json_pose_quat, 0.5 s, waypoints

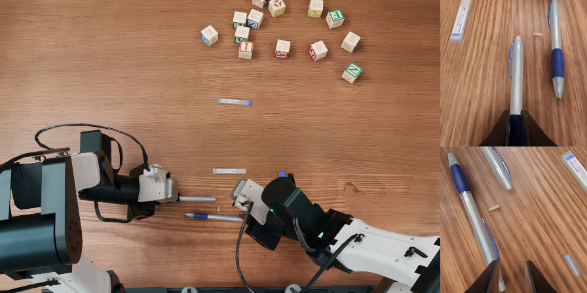R 177 -6 23, 27 56 -78, 86 -51 -6, 21. L 214 144 15, -1 -79 -61, -100 -1 3, 11. Camera 30 54 898, 32 -1 -95, -1 -100 0
{"right": {"position": [0.177, -0.006, 0.023], "rotation": [0.186, -0.824, -0.461, -0.270], "gripper": 0.021}, "left": {"position": [0.214, 0.144, 0.015], "rotation": [0.320, 0.642, -0.626, 0.307], "gripper": 0.011}}

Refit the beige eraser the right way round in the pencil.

{"right": {"position": [0.193, 0.024, 0.038], "rotation": [0.049, -0.958, -0.136, -0.248], "gripper": 0.022}, "left": {"position": [0.214, 0.145, 0.015], "rotation": [0.320, 0.640, -0.627, 0.307], "gripper": 0.009}}
